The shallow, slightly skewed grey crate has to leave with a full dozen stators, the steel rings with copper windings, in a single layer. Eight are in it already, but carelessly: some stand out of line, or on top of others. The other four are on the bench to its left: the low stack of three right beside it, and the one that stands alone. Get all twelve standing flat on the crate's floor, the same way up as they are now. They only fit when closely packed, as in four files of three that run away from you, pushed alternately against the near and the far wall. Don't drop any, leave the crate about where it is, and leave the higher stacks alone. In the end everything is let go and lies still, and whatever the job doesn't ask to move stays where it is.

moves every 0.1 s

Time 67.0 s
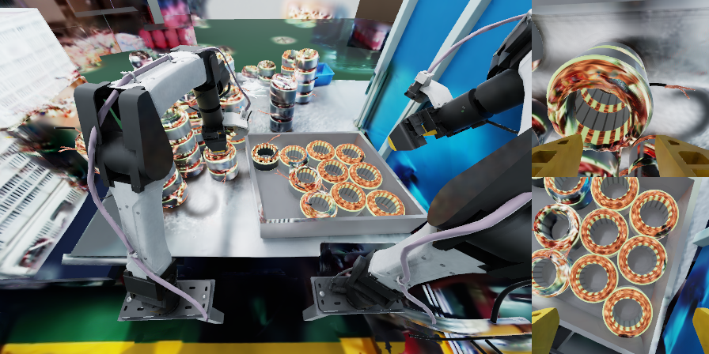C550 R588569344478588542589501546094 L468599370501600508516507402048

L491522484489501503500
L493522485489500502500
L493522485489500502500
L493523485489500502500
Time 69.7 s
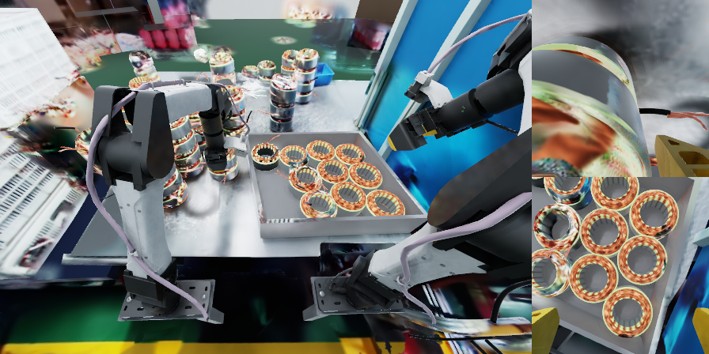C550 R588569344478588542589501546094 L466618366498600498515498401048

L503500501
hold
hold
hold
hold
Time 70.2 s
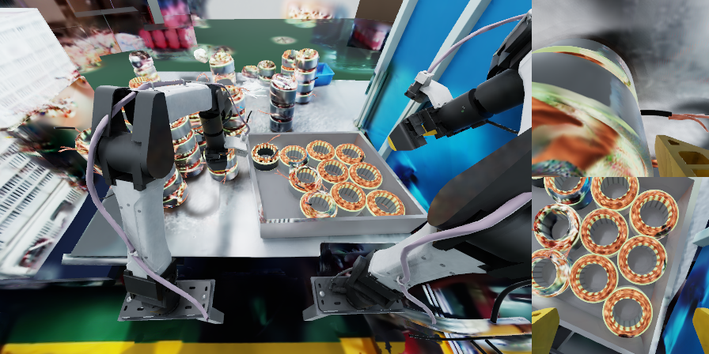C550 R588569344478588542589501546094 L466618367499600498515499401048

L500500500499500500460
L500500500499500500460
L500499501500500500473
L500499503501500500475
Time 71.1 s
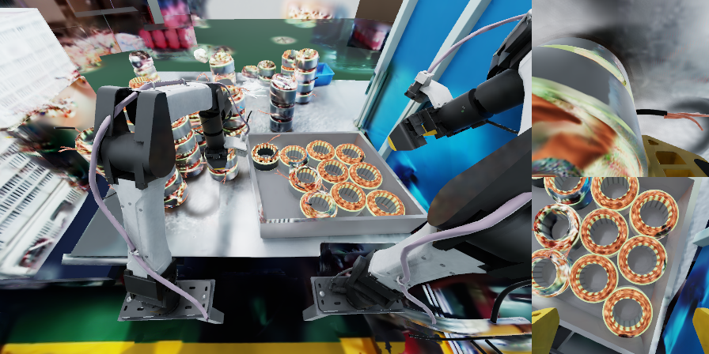C550 R588569344478588542589501546094 L466618366499600494516494401025

L500447505503500500490
L501443508506500499490
L502443515512500498490
L503448519516501497490
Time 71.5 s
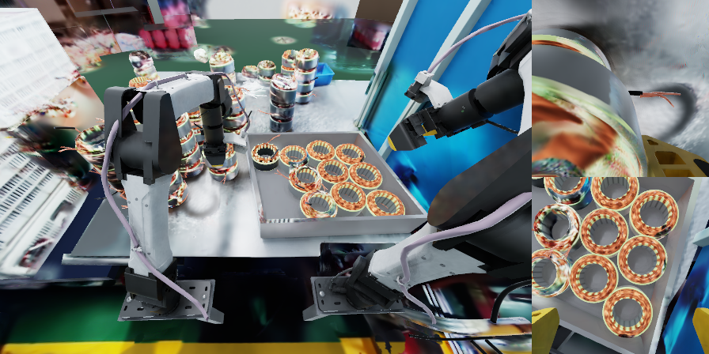C550 R588569344478588542589501546094 L466613364497599486517486402025

L502454516515501497490
L501459510513500498490
L501461509512500498490
L501461510513500498490
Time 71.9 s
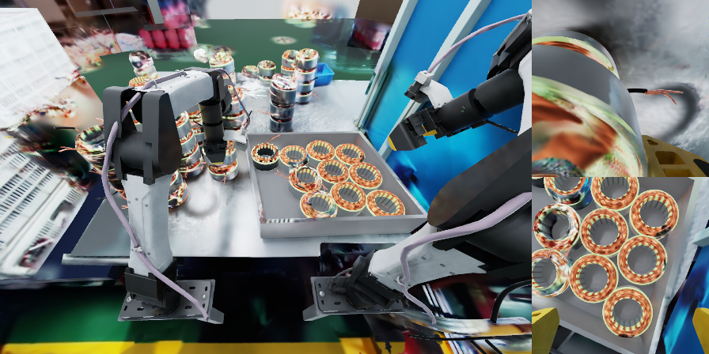C550 R588569344478588542589501546094 L466612365498599487516488402025

L501461510513500498490
L501463509512500498490
L500466507511500498490
L499471504509500499490
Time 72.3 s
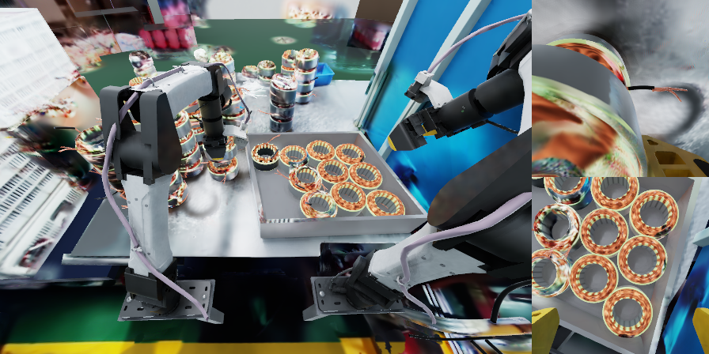C550 R588569344478588542589501546094 L467608367498600491516492402025

L499475501508500499490
L499480501506500499490
L499487500504500499490
L500496501
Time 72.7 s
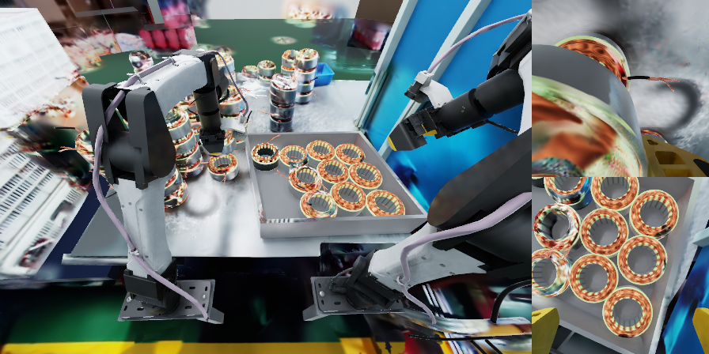C550 R588569344478588542589501546094 L466602366500600497516497401025

L500503501
L500505501
L500505501
L503495500
L506486499
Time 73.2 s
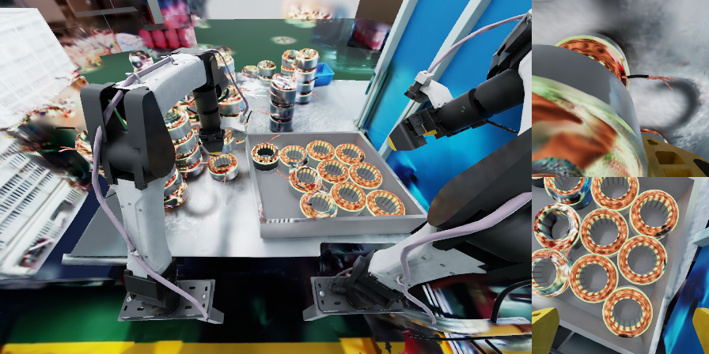C550 R588569344478588542589501546094 L466600366500600497516497401025

L518483495
L532489494500500499490
L552499485499500498490
L566504477498500497490
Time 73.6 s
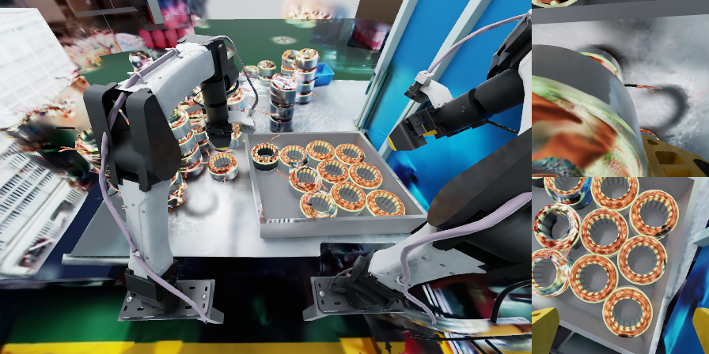C550 R588569344478588542589501546094 L476594364499600500514500401025

L573506473498499496490
L574507471498497495490
L570507471497495496490
L566507473497494497490
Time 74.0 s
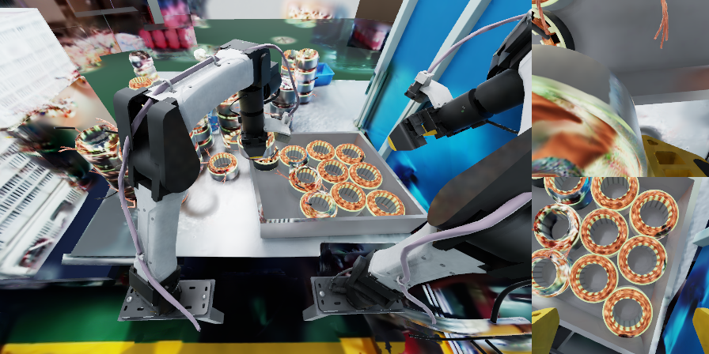C550 R588569344478588542589501546094 L501594354505600500510500401025

L557514480498494499490
L548525486497494501490
L531545493495494506490
L517559498494494509490
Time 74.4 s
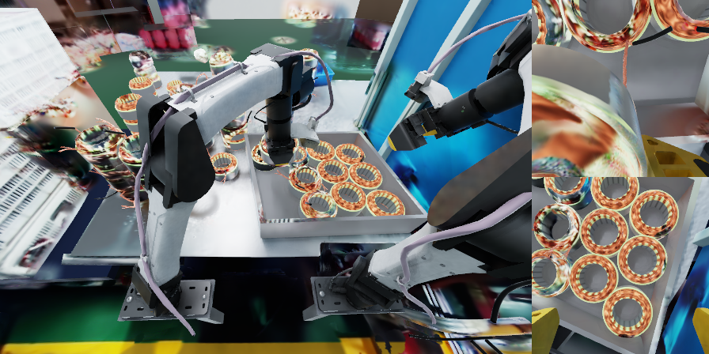C550 R588569344478588542589501546094 L517595349509600503512502401025

L506558501495495511490
L496554498494496513490
L492544497494497512490
L494535498496499509490
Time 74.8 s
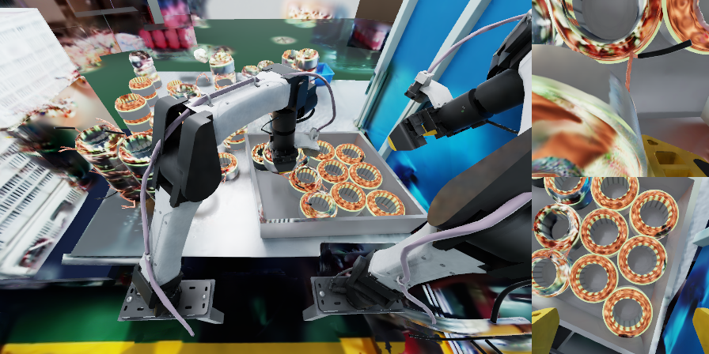C550 R588569344478588542589501546094 L518603350505600501516500401025

L495529498496499508490
L495527497496499508490
L494527497496500508490
L494526497496500508490
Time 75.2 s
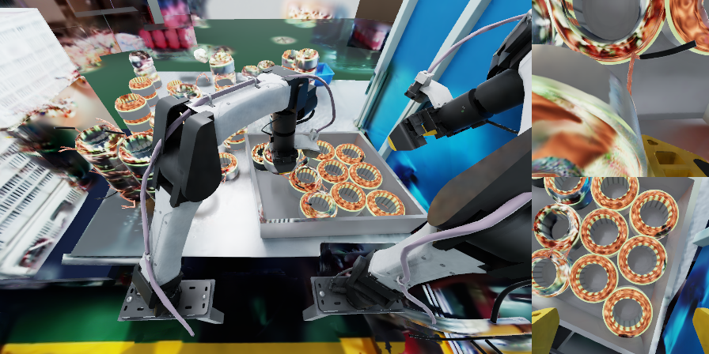C550 R588569344478588542589501546094 L518604350504600501516500401025

L495525497496500508490
L497519498497500506490
L498509499499500503490
L499500499
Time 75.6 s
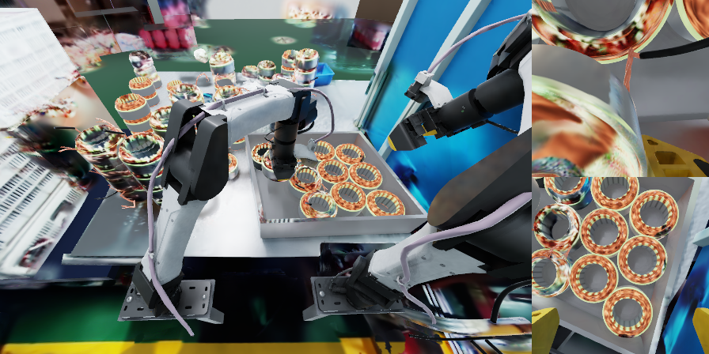C550 R588569344478588542589501546094 L517611349498600496515497401025

L500496501
L499496501
L499496500
L500496500
L491497499
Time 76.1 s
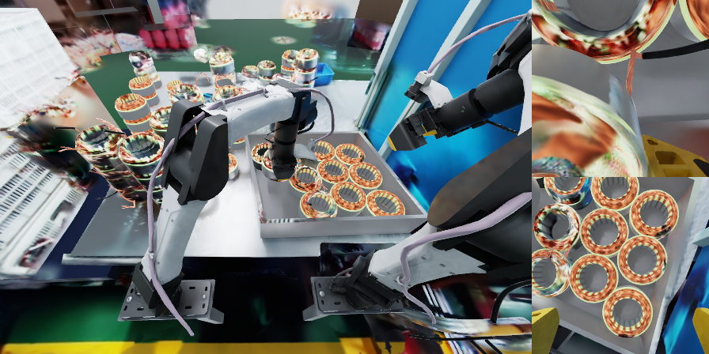C550 R588569344478588542589501546094 L517611349498600497516497401025

L482499498
L472499496
L468491497
L472493499
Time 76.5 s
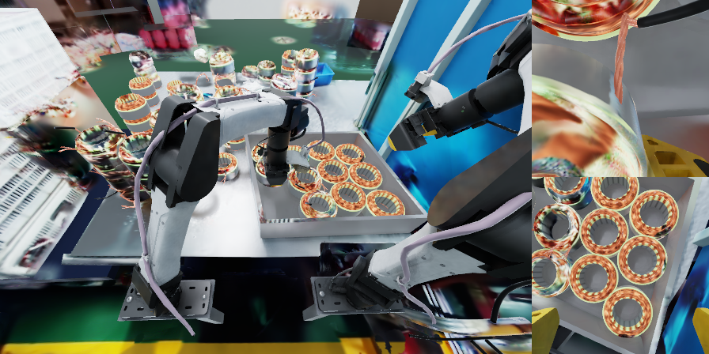C550 R588569344478588542589501546094 L512615347497600496515496401025

L482497502
L488501502
L488503502
L491507509
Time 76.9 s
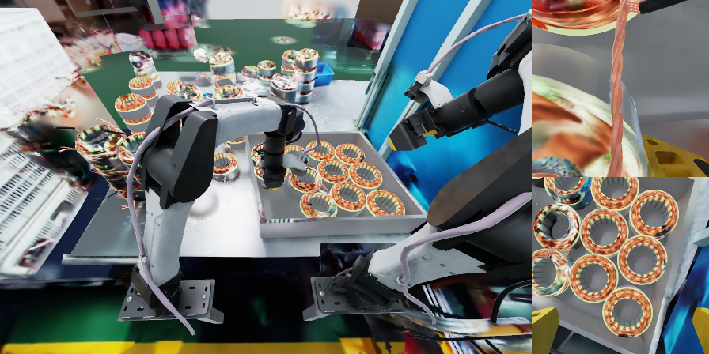C550 R588569344478588542589501546094 L510618347499600497513497401025

L493511515
L492516520
L491524523
L491532520498499502490
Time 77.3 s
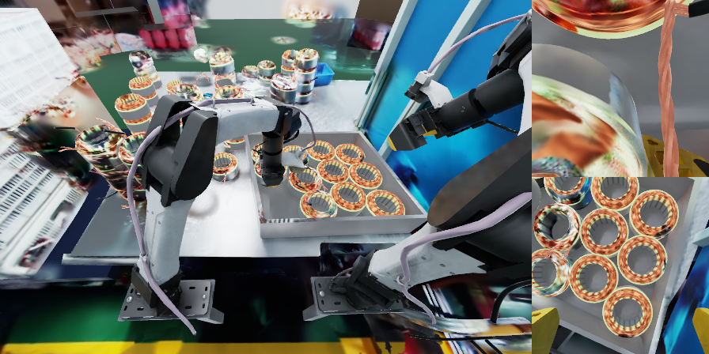C550 R588569344478588542589501546094 L510621351501600499515499401025

L490536516497500503490
L490533515
L489528514
L488519514502498502490
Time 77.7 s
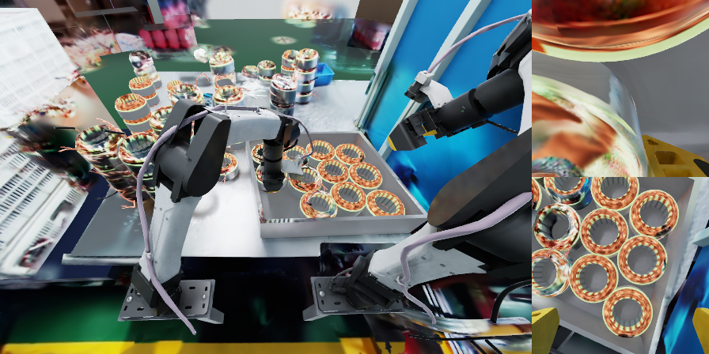C550 R588569344478588542589501546094 L510629351501600496513496401025

L488514514502498502490
L488513513501498502490
L487513513501498503490
L487513513501498502490
L488513513501498502490
L488513513501498502490
L488513513501498502490
L494506507501499501518
L501499500500500500518
L501500500500500500515
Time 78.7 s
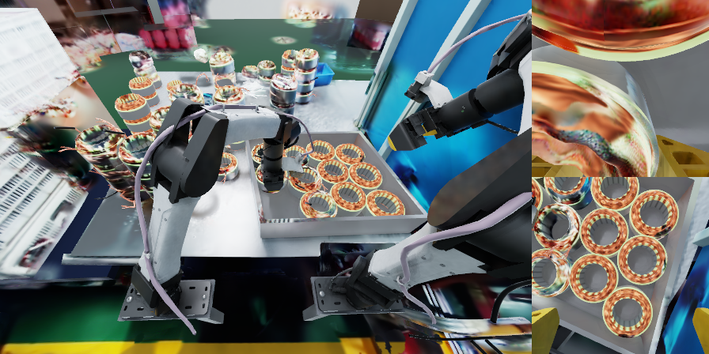C550 R588569344478588542589501546094 L511626353501600501513501401041

L499506495496500500500
L498503495494499501500
L498495495494499501500
L498480496495499500500
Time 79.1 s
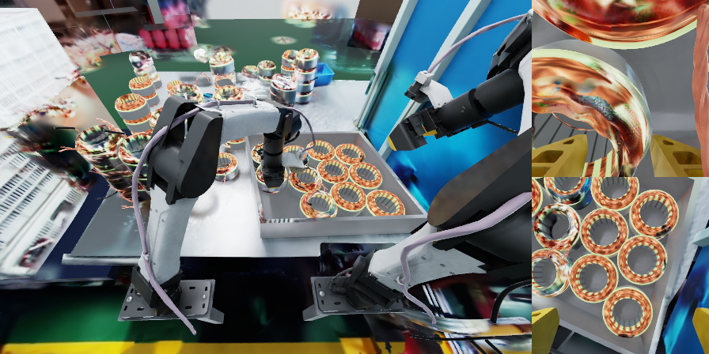C550 R588569344478588542589501546094 L510621353500600501514501401042

L499470496495500500500
L492470499495502499500
L485477502495503499500
L468495506493508501500
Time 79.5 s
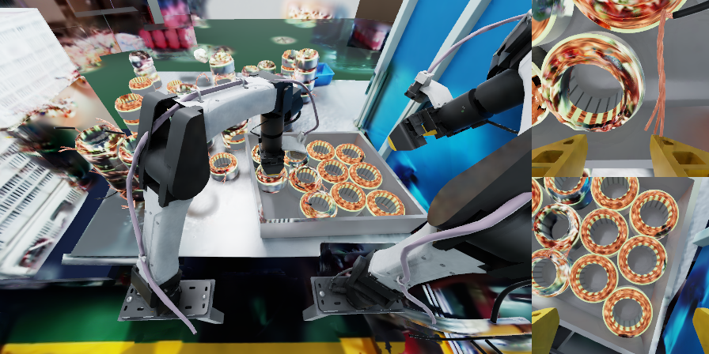C550 R588569344478588542589501546094 L508606354502600505512504401042

L454508511493512502500
L439516515492517503500
L429521513490521504500
L427525512490523503506
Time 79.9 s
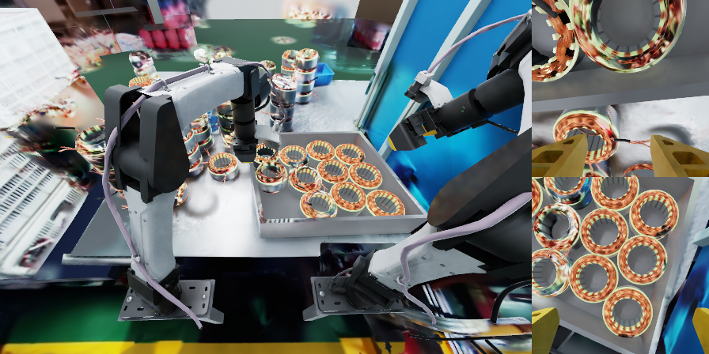C550 R588569344478588542589501546094 L488602362501600507502507400043

L428528511489525503506
L439531508489524502500
L449533505490523501500
L465543500489519500500
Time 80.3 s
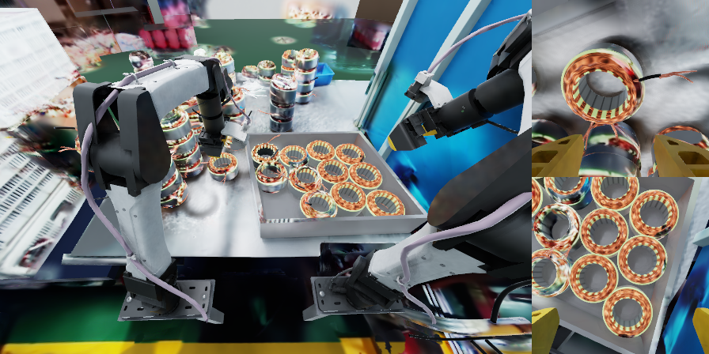C550 R588569344478588542589501546094 L467603369497600508485507401047

L477552495489515499500
L489553490488510498500
L496550485487507498500
L499541485487504498500
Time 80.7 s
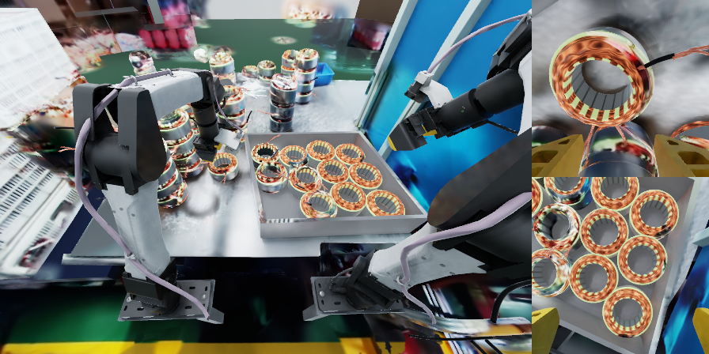C550 R588569344478588542589501546094 L462610370497600508476507403047

L500535485488503498500
L500533486488502497500
L500532486488502497500
L500531486488501497500
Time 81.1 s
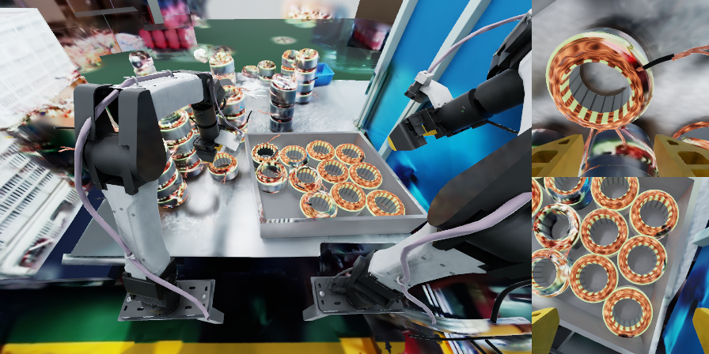C550 R588569344478588542589501546094 L462611370497600508474507404047

L500531486488501497500
L501528488489501497500
L502524491491500497500
L503517494493500498500
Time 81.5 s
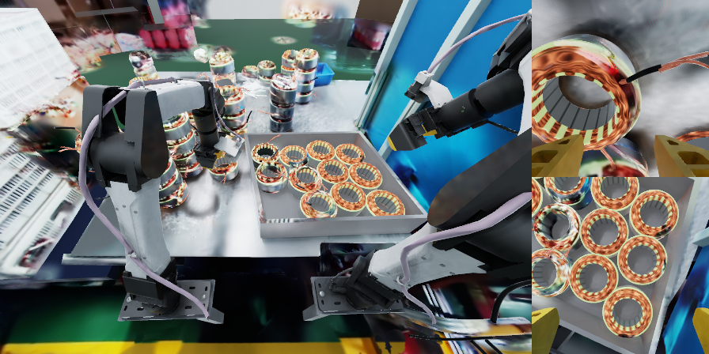C550 R588569344478588542589501546094 L462617367498600500474499403047

L502507497497500499500
hold
hold
hold
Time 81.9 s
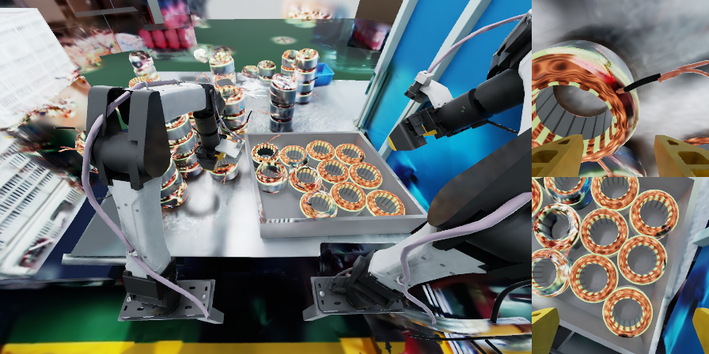C550 R588569344478588542589501546094 L462619367500600498474498404047

hold
L500508500
L500517500
L500528498
L500534497
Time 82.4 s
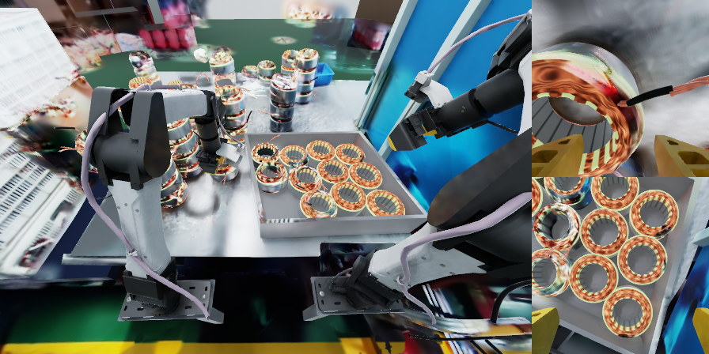C550 R588569344478588542589501546094 L462623367500600500474500403047

L500532496
L500526495
L500514497
L500507498
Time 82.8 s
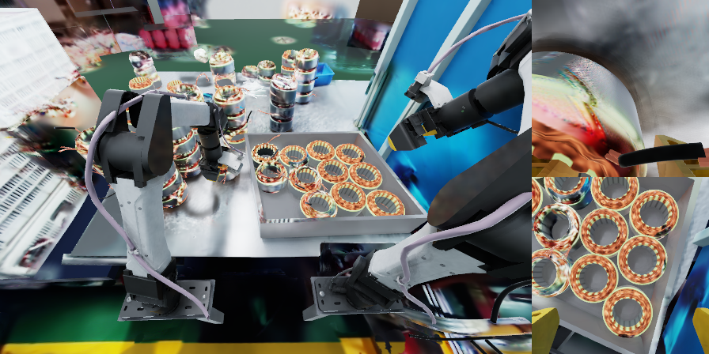C550 R588569344478588542589501546094 L462631366500600498474498404047

L501503499
L501503499
L501502500
L500502500
L500502500
L500502500
L500502499
hold
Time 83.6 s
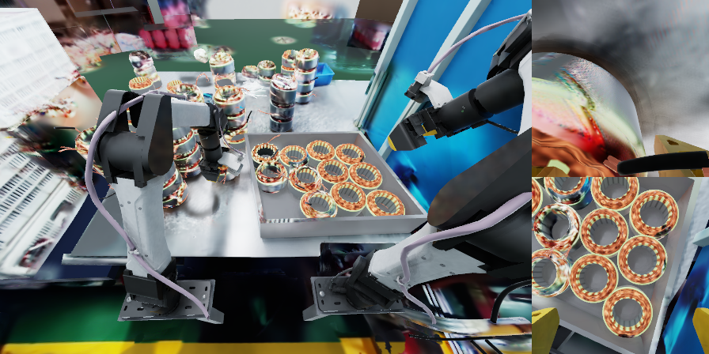C550 R588569344478588542589501546094 L462632366500600498474498404047

hold
hold
hold
L499500501500500501460
L499500501500500501460
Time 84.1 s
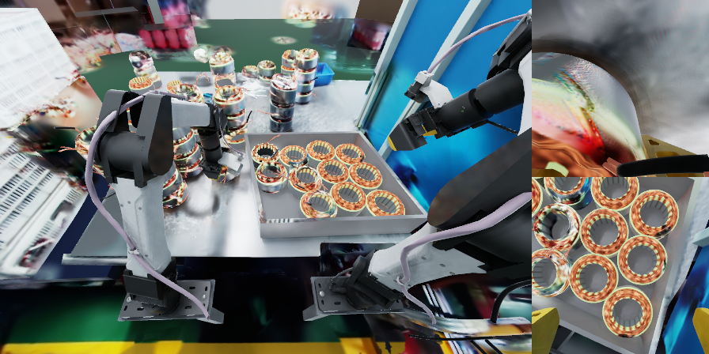C550 R588569344478588542589501546094 L462632366499600498475498403025

L499500501500500501474
L500500501500501500475
L500500501500501500475
L500492501
L500484501
